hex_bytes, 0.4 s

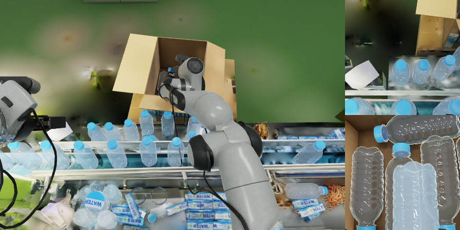R 29 1068 810, -17 88 45, 95 27 -16, 80. L -329 562 296, 0 87 50, 100 0 0, 89. Camera 1068, 0 87 49, 100 0 0

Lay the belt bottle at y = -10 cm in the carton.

7107B248E78A61383D1A2800800800800800800019
